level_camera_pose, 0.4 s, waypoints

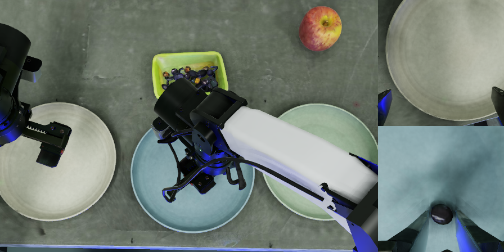R 44 848 225, 1 100 -1, 75 0 66, 22. L -239 761 242, -1 100 -2, 95 0 -31, 87. Camera 866, 1 94 34, 100 -1 0
R511712306501600499575500566022 L440690310499600498595500469087

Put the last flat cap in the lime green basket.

R511709306501600499575500567006
